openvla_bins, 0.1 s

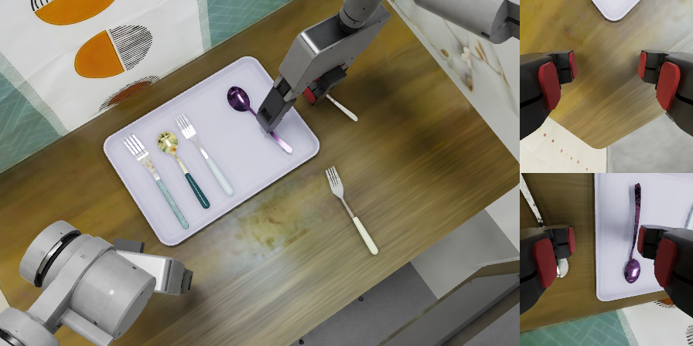R 64 -135 1062, -27 36 90, -77 48 -42, 106. L -200 186 917, -1 25 97, 98 18 -4, 106. Camera 1032, 0 -25 -97

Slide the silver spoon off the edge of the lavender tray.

129 127 128 128 128 128 255 128 128 128 128 128 128 255
